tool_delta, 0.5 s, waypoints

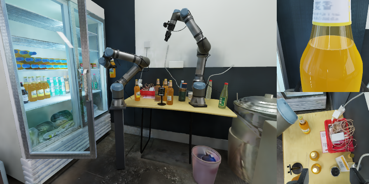R 327 -299 1576, -34 92 17, 44 0 90, 62. L -323 10 1619, 16 21 96, 99 0 -17, 70. Camera 362, 0 20 98, 100 1 0

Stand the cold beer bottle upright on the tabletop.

R589402561512499473501 L522694515426501515459
